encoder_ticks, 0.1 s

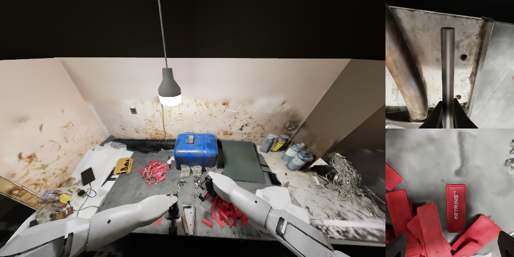R joints -31 -22 60 71 54 6 73, 538 -64 64, 1 -1 -100, 66 75 0, 85. L joints 38 49 -86 -99 -55 -22 60, 392 169 83, 1 0 -100, -8 100 0, 10. Torso joints -60. Base. Camera 153 61 940, 81 0 -58, 0 -100 0
1698,1796,2731,2856,2662,2121,2879,85,2484,2600,1073,923,1419,1793,2730,10,-60,0,0,2048

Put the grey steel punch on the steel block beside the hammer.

1698,1811,2731,2823,2662,2134,2862,78,2482,2598,1072,927,1406,1792,2722,5,-60,0,0,2048
